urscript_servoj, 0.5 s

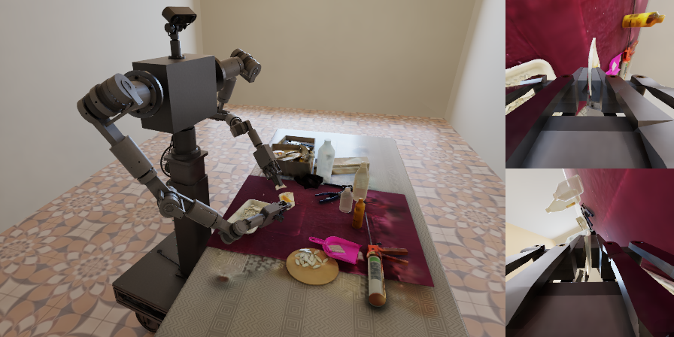R joints 125 -101 -112 -21 125 46 -20, 502 134 96, 20 96 -21, -41 -11 -90, 7. L joints 113 100 -57 -115 31 49 -128, 419 226 151, 65 -33 -68, 70 -7 71, 4. Torso joints 91. Base. Camera 927 -1077 910, -40 81 -44, 89 45 0
servoj([2.1745, -1.7610, -1.9551, -0.3681, 2.1844, 0.8069, -0.3403]) # right
rq_move(233) # right
servoj([1.9730, 1.7505, -0.9877, -2.0003, 0.5465, 0.8546, -2.2304]) # left
rq_move(240) # left
set_torso([0.091])
set_base([0.000, 0.000, 0.0000])

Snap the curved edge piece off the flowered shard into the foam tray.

servoj([2.1745, -1.7607, -1.9551, -0.3644, 2.1843, 0.8080, -0.3404]) # right
rq_move(255) # right
servoj([1.9907, 1.6990, -0.9307, -2.0691, 0.5734, 0.9098, -2.2729]) # left
rq_move(255) # left
set_base([0.000, 0.000, 0.0001])
